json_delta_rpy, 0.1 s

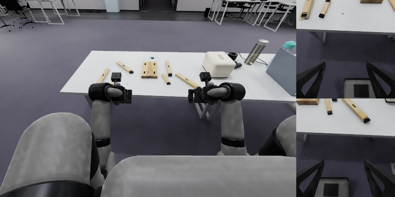R 506 -203 157, 65 1 -76, 1 -100 0, 89. L 505 205 154, 64 1 -77, 1 -100 0, 89. Base. Camera 63 61 608, 69 0 -72, 0 -100 0

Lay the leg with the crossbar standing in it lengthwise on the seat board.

{"base": {"forward": 4.9, "left": 0.1, "turn_left": 0.0}}
